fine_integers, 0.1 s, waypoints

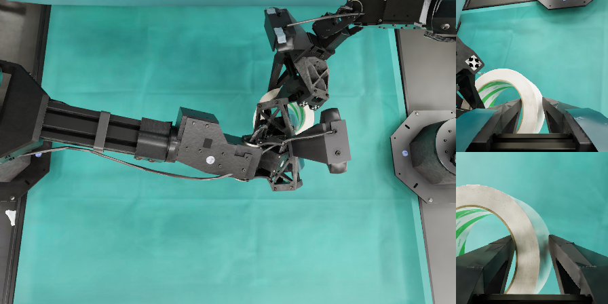R 101 -96 110, -33 51 -79, 94 18 -28, 26. L 14 -130 114, 34 -51 -79, -94 -19 -28, 26. Camera -133 9 680, 21 -3 -98, 0 -100 3
10123,-9581,10977,-16770,-18487,-2174,2626,1376,-12975,11377,21109,-18810,9324,2610

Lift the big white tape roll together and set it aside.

18168,-10521,11388,-16834,-18453,-2254,0,8723,-13704,11862,21084,-18682,9198,0
